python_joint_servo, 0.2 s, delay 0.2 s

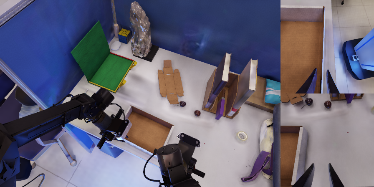R joints 31 84 51 -22 30 37, 345 -179 89, 65 -15 -75, -22 -98 0, 26. L joints -18 122 90 -48 41 78, 358 39 46, -16 -69 -71, -97 22 0, 19. Camera 166 -77 747, 50 13 -86, 24 -97 0
right.servo_j([0.548, 1.475, 0.898, -0.391, 0.518, 0.639])
right.gripper.move(0.026)
left.servo_j([-0.323, 2.123, 1.571, -0.834, 0.722, 1.365])
left.gripper.move(0.019)

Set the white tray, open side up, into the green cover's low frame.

left.servo_j([-0.344, 2.138, 1.560, -0.785, 0.708, 1.328])
left.gripper.move(0.020)
